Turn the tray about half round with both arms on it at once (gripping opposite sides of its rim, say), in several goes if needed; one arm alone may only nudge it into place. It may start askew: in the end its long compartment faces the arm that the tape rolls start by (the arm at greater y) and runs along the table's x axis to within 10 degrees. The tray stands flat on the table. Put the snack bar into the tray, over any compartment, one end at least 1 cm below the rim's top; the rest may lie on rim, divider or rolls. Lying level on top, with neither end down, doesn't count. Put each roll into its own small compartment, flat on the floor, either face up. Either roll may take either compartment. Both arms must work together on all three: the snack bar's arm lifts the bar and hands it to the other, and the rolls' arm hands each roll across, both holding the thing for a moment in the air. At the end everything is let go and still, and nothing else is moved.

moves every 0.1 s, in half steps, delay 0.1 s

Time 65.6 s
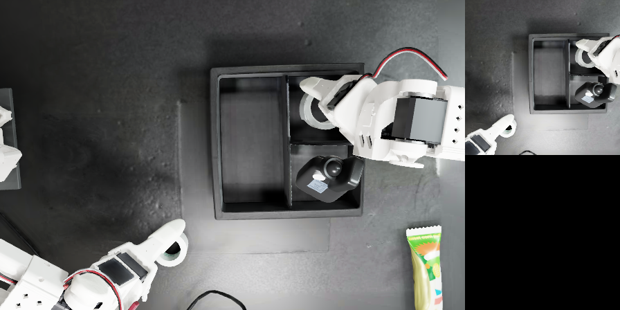C596 R532618252484599494570506429047 L489621209511599494438502422064

R507536496500498487490 L508522489521500525500
R510536497499498485490 L507532492513500516500
R509532495500498487490 L505542493506500506500
R509522495499498489490 L500542500503500505500
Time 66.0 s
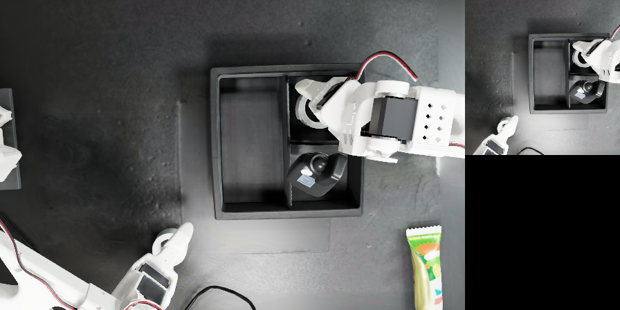C596 R532624252490599493570502429047 L489627208494600507437502422064

R509514495498498492490 L498538501
R509506495499496494506 L507520510500494500480
R509504495 L514506517501488502480
R510506493499496494514 L518500516499488498465
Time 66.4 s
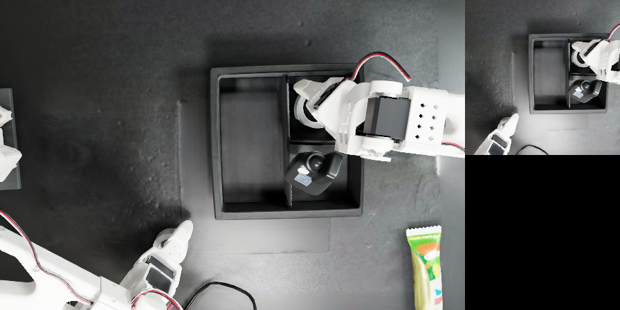C596 R532625252491599493570501429048 L489633208494600507437502422053

R510508490499496494508 L514500513499490498475
R510478490500496500500 L509500509499494498482
R507446492501496506500 L506500503499496498482
R506456494500496504500 L506498503499496498482
